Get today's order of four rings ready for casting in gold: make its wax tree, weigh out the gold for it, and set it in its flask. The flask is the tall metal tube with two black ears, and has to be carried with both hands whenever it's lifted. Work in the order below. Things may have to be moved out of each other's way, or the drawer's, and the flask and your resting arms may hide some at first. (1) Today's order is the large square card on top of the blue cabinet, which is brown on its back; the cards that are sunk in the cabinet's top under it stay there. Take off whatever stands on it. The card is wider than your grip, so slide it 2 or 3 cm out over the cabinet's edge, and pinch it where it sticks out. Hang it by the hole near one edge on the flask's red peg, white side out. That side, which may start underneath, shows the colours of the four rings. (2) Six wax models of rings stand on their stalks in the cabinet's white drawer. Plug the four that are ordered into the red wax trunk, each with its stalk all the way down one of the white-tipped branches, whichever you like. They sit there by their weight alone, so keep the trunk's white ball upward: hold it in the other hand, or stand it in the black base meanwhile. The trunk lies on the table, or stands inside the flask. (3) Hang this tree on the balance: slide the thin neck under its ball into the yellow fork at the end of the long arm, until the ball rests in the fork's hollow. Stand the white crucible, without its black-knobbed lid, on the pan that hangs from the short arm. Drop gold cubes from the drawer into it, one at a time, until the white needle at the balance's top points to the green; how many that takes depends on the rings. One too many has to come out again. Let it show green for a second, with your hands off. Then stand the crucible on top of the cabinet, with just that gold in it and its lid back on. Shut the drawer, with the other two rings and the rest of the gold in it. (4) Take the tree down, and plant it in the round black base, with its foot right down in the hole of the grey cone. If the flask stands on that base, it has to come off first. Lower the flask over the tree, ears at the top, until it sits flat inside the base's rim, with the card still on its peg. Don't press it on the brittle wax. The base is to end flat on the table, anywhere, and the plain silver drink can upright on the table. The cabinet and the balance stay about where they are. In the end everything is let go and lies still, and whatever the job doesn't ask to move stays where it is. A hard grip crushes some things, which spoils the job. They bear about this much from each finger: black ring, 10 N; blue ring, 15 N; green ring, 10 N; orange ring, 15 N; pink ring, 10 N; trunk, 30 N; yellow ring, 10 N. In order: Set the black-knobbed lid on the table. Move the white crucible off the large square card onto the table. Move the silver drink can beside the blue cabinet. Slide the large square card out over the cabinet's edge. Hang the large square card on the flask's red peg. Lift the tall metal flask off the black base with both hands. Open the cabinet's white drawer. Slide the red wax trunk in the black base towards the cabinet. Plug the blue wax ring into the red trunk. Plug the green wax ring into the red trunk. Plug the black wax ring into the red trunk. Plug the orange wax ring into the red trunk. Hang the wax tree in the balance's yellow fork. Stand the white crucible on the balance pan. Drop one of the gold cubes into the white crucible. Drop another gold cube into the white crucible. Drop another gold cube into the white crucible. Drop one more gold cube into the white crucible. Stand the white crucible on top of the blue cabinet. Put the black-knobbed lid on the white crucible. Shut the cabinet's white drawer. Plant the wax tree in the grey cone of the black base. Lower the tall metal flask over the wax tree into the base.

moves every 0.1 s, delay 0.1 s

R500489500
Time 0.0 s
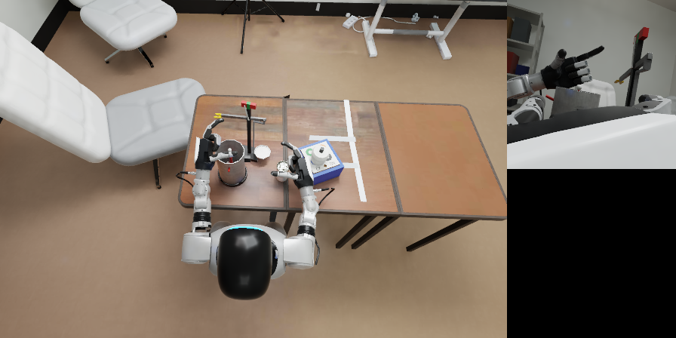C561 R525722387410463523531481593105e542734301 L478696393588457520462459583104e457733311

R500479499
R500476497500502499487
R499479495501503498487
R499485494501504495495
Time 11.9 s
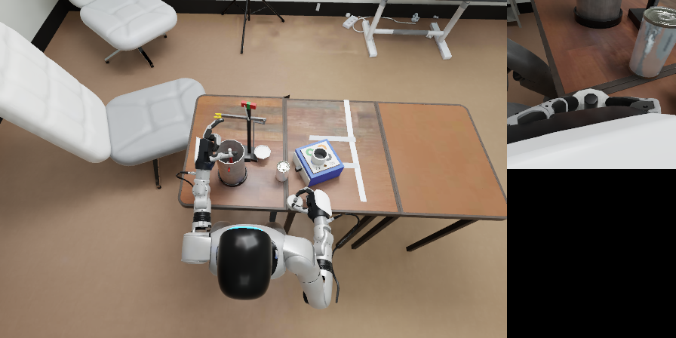C561 R543757360421550536539496592032e551726271 L478696393588457520462459583104e457733311

R513476494502500499500
R509475495504500498500
R506476496504499497500
R506476496505499497500
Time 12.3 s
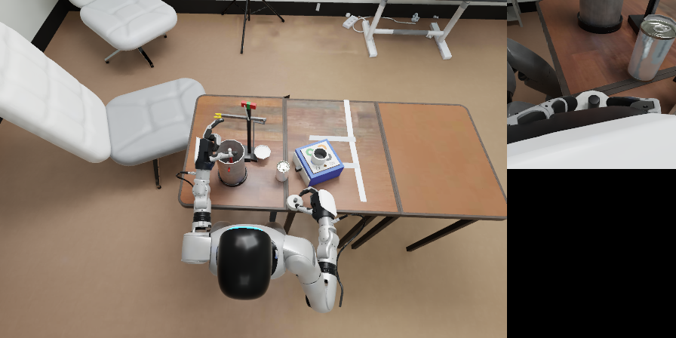C561 R546751358422550536539494592033e552723268 L478696393588457520462459583104e457733311

R507475497504499497517
R507475498504499497517
R509473502504500496511
R513474505503501496505
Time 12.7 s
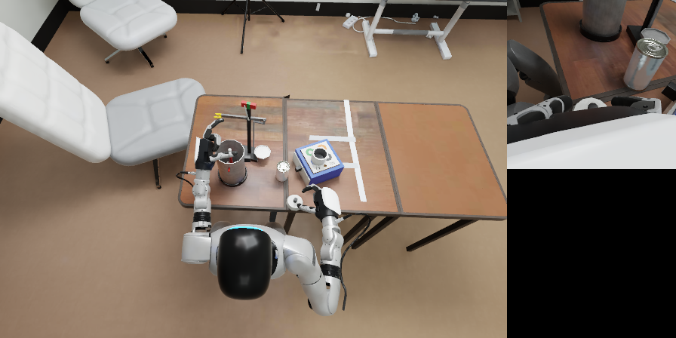C561 R548743357423552537536488592045e554721267 L478696393588457520462459583104e457733311

R519476511502504497519
R523478515501506498519
R529482519499510500510
R533486521497512502505
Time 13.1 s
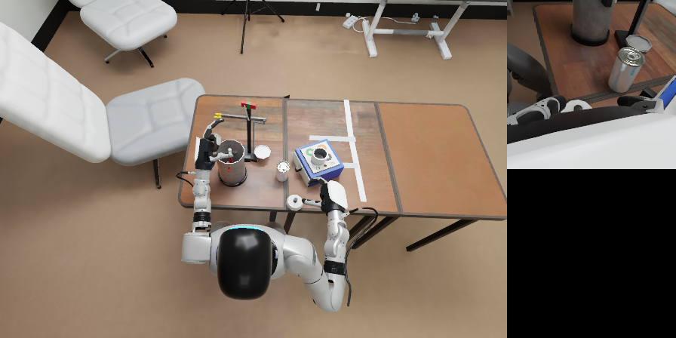C561 R553735360426553541539485591060e557721270 L478696393588457520462459583104e457733311

R537492524495516504516
R538496526494517505516
R531502518494515504510
R526502518495513504505
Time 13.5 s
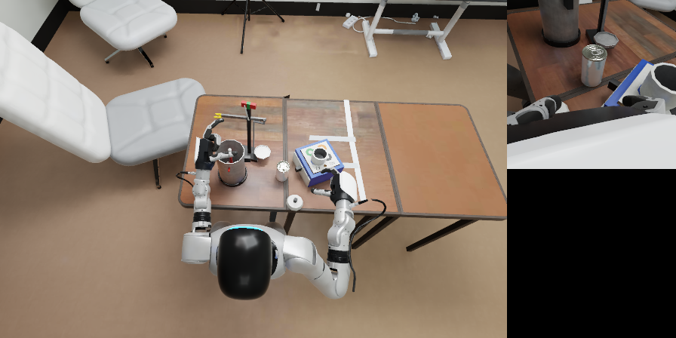C561 R563731369430552550553490584072e562721279 L478696393588457520462459583104e457733311

R528500522496514504500
R530497529498515504500
R529496531499515502500
R524497528500512501500
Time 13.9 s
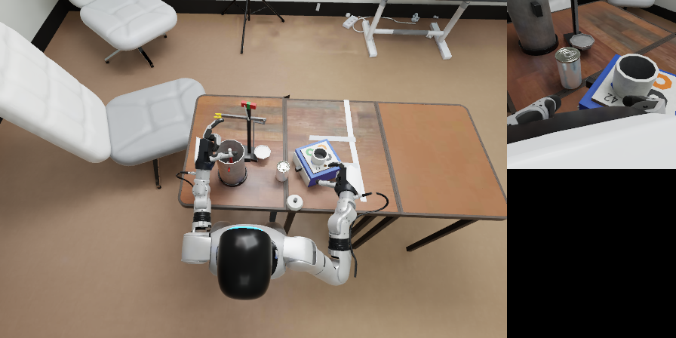C561 R569730377434549557564497577072e565721289 L478696393588457520462459583104e457733311

R519498523500509499500
R514498520500505499500
R510496520500503498500
R508495515
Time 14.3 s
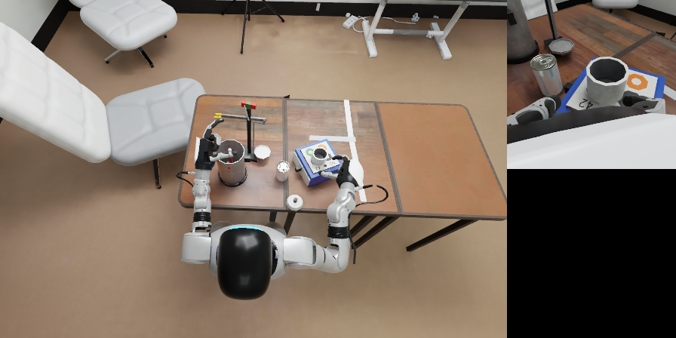C561 R573730385437548561569499572072e566721297 L478696393588457520462459583104e457733311

R506494512501500497500
R505493511
R504492511501499498500
R503492509501499498500
